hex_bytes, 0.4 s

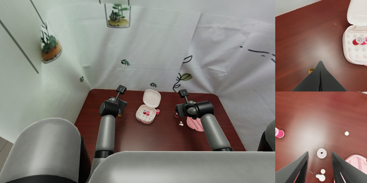R 254 618 441, -13 82 56, 97 0 23, 40. L -90 592 454, 31 76 57, 88 -1 -47, 0. Base. Camera 697, 0 72 69, 100 0 0

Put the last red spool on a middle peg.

77D8548658057F780C8DD800800800800800800FFF800800800
